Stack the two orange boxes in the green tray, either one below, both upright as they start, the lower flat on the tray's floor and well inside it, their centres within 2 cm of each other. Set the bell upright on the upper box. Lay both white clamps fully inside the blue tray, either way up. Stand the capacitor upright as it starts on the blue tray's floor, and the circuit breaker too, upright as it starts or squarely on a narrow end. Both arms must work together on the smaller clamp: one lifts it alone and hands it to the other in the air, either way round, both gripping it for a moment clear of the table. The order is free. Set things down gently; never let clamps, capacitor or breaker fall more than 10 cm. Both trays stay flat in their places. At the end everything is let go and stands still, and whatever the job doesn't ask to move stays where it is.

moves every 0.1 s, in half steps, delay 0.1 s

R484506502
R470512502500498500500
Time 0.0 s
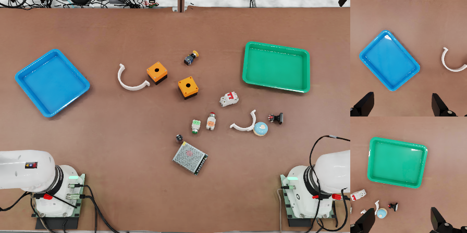C569 R650647406499600493600501499090e640592293 L380642407495600495600505502090e378591292

R426538506502494500500
R388560512502492500500
R352586512504490500500
R332602510504488500500
R328610507504488502500
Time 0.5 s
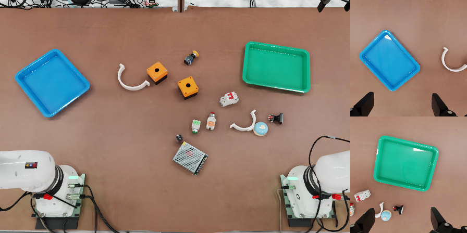C569 R636654408499600493600501505090e638592293 L380642407495600495600505502090e378591292

R332612504504488502500
R336612500504488502500
R338610500504490502500
R340610494504490502500
R342608492504490502500
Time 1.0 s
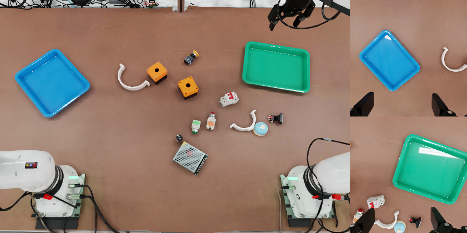C569 R603676408500600495599501515090e633593296 L380642407495600495600505502090e378591292

R346608488504488502500
R350608484504488502500
R354608480504488500500
R356608476504488498500
R358608470504488498500
